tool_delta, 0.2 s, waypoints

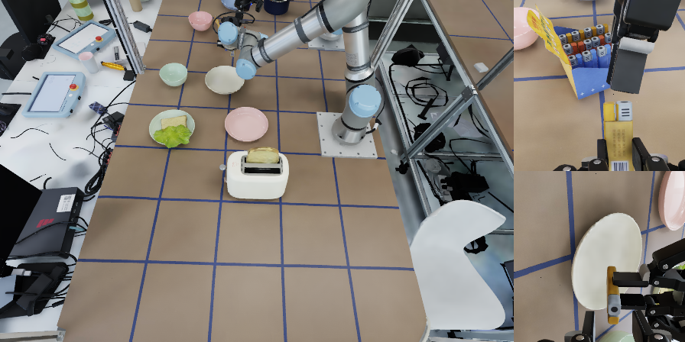R -65 825 1227, -27 70 -67, 0 -69 -72, 34. L -73 861 1172, 1 71 70, 100 2 -4, 24. Camera 999, 5 87 49, 100 -5 0

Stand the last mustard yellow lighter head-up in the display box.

R498504501498500502501 L503501498501501496476
